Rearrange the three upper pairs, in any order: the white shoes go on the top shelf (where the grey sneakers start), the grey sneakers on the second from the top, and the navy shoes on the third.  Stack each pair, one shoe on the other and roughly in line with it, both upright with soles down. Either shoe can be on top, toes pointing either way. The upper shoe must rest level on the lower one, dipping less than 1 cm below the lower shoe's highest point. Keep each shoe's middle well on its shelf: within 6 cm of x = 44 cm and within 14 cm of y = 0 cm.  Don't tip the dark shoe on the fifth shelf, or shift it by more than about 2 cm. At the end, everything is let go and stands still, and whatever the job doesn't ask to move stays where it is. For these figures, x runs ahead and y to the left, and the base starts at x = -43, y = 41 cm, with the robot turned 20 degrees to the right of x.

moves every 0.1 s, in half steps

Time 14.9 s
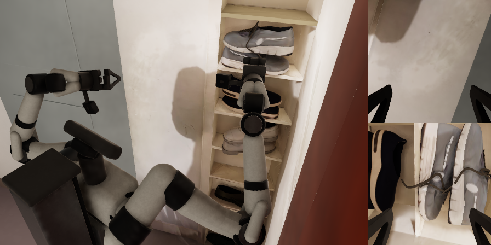C537 R553622478515521597503402521089e539684374 L434636494556536575417531547089e357688460

B518504500
B519505500
B519505500
B514504500
B509503500
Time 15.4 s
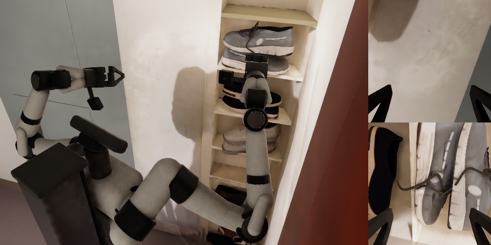C537 R556622483515521597503402521089e542684379 L437636499556536575417531547089e360688464

B505502500
hold
hold
hold
hold
R513504500502502499460
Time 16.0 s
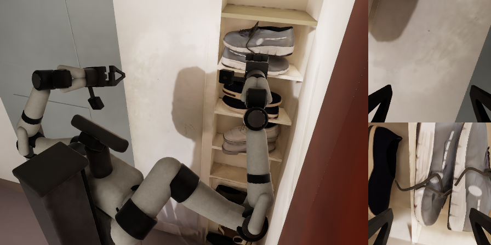C537 R556622484515521596503402521083e542685380 L437636499556536575417531547089e360688465

R526504500504504499460
R556510500512508499465
R574514498518512497486
R600524499522514496500
R610528501525514496500
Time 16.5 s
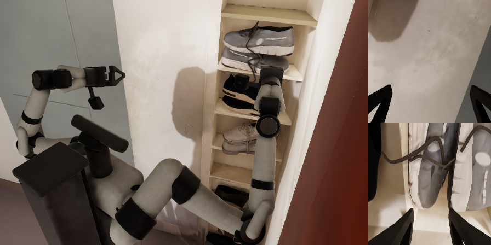C537 R573625484524507597500400508040e541689380 L437636499556536575417531547089e360688465

R598522513520514497500
R575516523516510498500
R537508532509504498500
R519490528506502498500
R501484517
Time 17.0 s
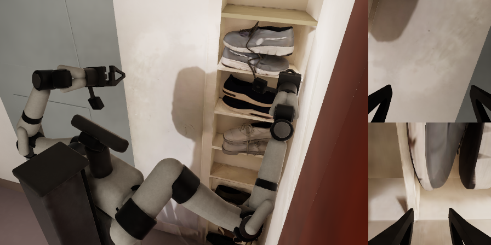C537 R588629489531499595500400499040e540690383 L437636499556536575417531547089e360688465

R496488505
R497494500
R497494500
R497494500
R497494500
R497494500
hold
